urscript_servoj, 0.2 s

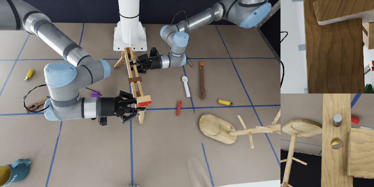R joints 48 -30 55 -162 -135 21, 650 42 235, -9 96 -25, -98 -12 -13, 31. L joints -22 -117 -93 -17 97 -98, 381 6 150, 15 -99 2, 11 0 -99, 45. Camera 807 5 703, -41 7 -91, 6 100 5
servoj([0.8459, -0.5287, 0.9665, -2.8321, -2.3524, 0.3616]) # right
rq_move(164) # right
servoj([-0.3883, -2.0406, -1.6175, -0.2966, 1.6853, -1.7172]) # left
rq_move(123) # left

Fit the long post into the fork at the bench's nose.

servoj([0.8444, -0.5342, 0.9752, -2.8366, -2.3508, 0.3607]) # right
rq_move(255) # right
rq_move(241) # left
